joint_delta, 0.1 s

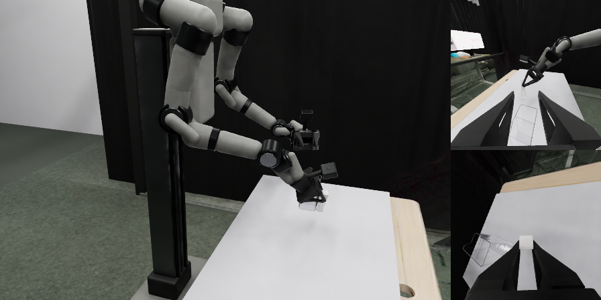R joints 20 14 -10 -102 19 36 -15, 474 -59 111, 58 51 -64, 28 -85 -44, 20. L joints 22 25 2 -87 20 -31 -78, 410 111 213, 31 -95 0, -95 -31 -1, 44. Torso joints 709. Base. Camera 522 -1132 644, -30 89 -34, 95 32 0

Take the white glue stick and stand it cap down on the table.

R499500472513442472547497 L500500500500500500500501 B500500500
